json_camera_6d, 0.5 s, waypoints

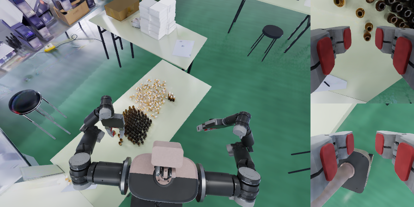R 355 196 1228, -29 31 90, 96 6 29, 45. L -290 244 1222, -4 64 77, 99 13 -5, 51. Camera 1300, 1 -51 -86
{"right": {"position": [0.355, 0.196, 1.228], "rotation": [-0.037, -0.947, 0.318, 0.956, 0.059, 0.287], "gripper": 0.045}, "left": {"position": [-0.290, 0.244, 1.222], "rotation": [0.132, -0.760, 0.637, 0.991, 0.126, -0.055], "gripper": 0.051}}

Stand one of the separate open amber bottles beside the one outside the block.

{"right": {"position": [0.226, 0.159, 1.283], "rotation": [-0.121, -0.992, 0.043, 0.832, -0.078, 0.550], "gripper": 0.047}, "left": {"position": [-0.277, 0.266, 1.243], "rotation": [0.139, -0.740, 0.658, 0.989, 0.131, -0.062], "gripper": 0.048}}
